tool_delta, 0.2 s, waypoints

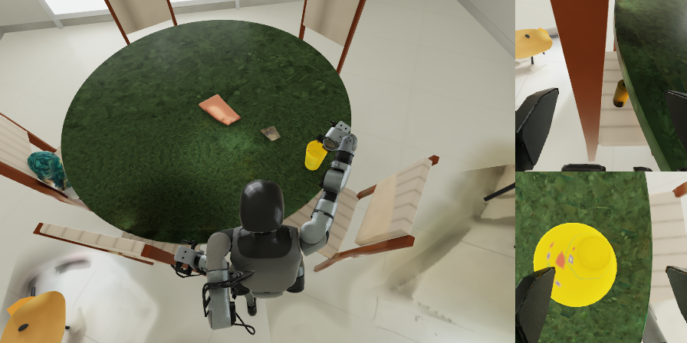R 270 851 570, 15 92 37, 75 14 -65, 81. L -319 963 178, -86 41 30, 30 -7 95, 82. Camera 1029, -2 88 48, 100 2 0

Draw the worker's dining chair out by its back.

R500500500500500500501 L500488492508499494500
